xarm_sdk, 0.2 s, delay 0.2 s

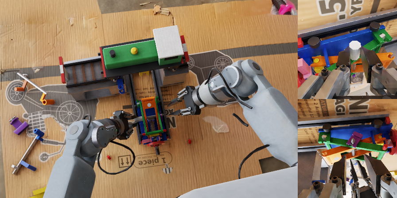R 358 -64 113, 4 61 -79, -100 6 0, 28. L 361 51 64, 25 -50 -83, 95 -4 30, 15. Camera 110 65 1206, 26 -6 -96, -22 -98 0
right.set_servo_cartesian([357.7, -63.8, 113.3, -179.7, 38.0, -93.0])
right.set_gripper_position(233)
left.set_servo_cartesian([361.3, 50.7, 64.4, 159.9, 27.7, 78.1])
left.set_gripper_position(124)

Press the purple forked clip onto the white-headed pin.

right.set_gripper_position(240)
left.set_servo_cartesian([361.7, 51.0, 64.4, 160.1, 27.2, 78.1])
left.set_gripper_position(225)
